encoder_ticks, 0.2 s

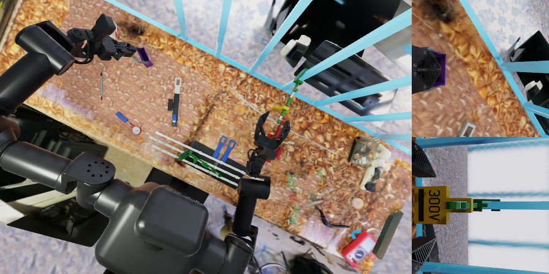R joints 12 -22 11 -124 -18 15 -17, 523 -196 137, 99 7 -9, 7 -100 0, 85. L joints -38 101 -44 -105 69 38 -31, 437 476 137, 46 -29 -84, -54 -84 0, 0. Camera 295 32 996, -1 -1 -100, 52 -86 0
2187,1800,2176,633,1842,2219,1858,85,1614,3196,1544,853,2839,2477,1694,0

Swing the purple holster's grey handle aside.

2173,1796,2182,642,1834,2219,1854,84,1615,3246,1462,848,2869,2362,1708,0
